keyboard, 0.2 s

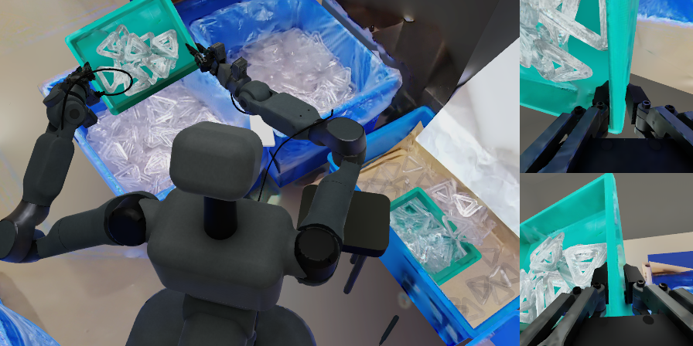R -227 1080 1192, -72 -8 69, 68 10 72, 17. L -542 1067 1086, -12 34 93, -90 36 -24, 17. Camera 1720, 0 84 54, 100 0 0

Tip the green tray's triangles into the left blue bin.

R> d3 r9 s12 i7 e4 j2 x17 L> a3 r9 w9 i7 e4 j2 x17
